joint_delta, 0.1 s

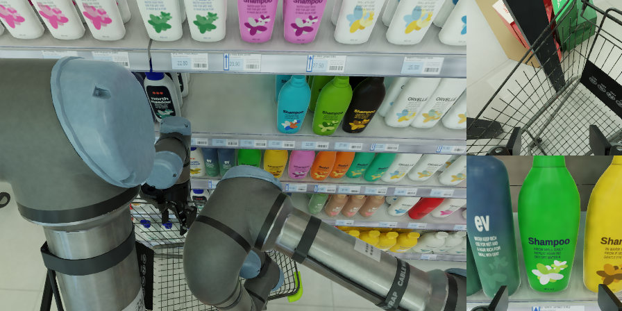R joints -26 -179 -103 63 32 34, 553 -3 -226, 94 0 -33, -1 -100 -1, 87. L joints -89 -125 -120 -55 96 -147, 361 204 -128, -50 10 -86, 51 83 -21, 68. Camera 72 1 749, 52 5 -85, 5 -100 -2

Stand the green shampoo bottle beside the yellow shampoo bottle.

R503503496501497503501
